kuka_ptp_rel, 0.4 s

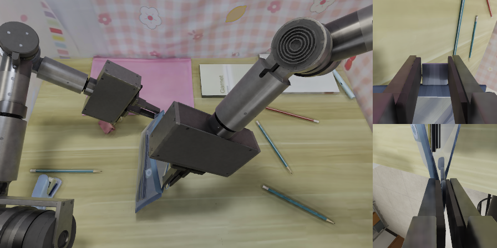R joints 4 98 133 75 -17 29 31, 328 99 171, -24 51 -83, -8 -86 -51, 3. L joints -121 -99 91 -77 -49 102 -25, 533 147 85, -7 -81 -58, 15 -58 80, 17. Camera 212 81 586, 49 -4 -87, -4 -100 2

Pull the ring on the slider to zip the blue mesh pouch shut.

R: PTP_REL {A1 -1.53, A2 0.07, A3 0.28, A4 -4.07, A5 0.05, A6 2.86, A7 -1.27}
R: GRIP(0.0)
L: PTP_REL {A1 0.00, A2 0.00, A3 0.00, A4 0.00, A5 0.00, A6 0.00, A7 0.11}
L: GRIP(0.0)
